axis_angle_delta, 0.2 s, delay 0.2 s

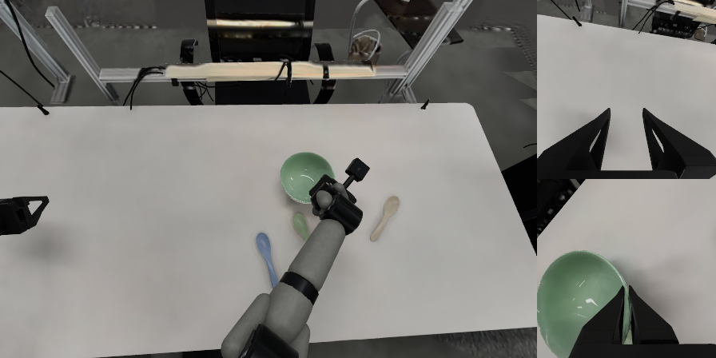R 572 -405 71, 54 -16 -83, -59 -77 -24, 7. L 517 299 165, 67 -12 -73, 1 -99 17, 49. Base. Camera 309 -204 772, 39 -5 -92, -3 -100 4

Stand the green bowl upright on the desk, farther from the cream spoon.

right position: 0.7 0.1 2.9; rotation: -0.02 -0.99 0.10 1.2; gripper: 0.0
left position: 0.0 0.0 0.0; rotation: 0.53 -0.81 0.25 0.1; gripper: 4.9
base: 0.0 0.0 0.0
